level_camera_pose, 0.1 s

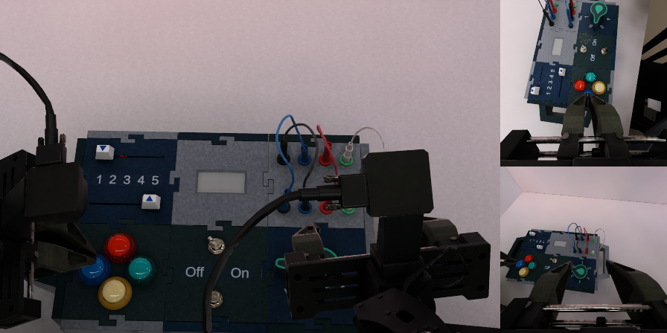R 94 563 213, -9 70 71, 99 0 12, 67. L -160 642 214, 53 84 6, 12 0 -99, 0. Camera 757, 0 90 44, 100 0 0
R523641303491570571599500512067 L460660304553584506512500401000

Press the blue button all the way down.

R524641303491570571599500512068 L460662303553585506512500401000
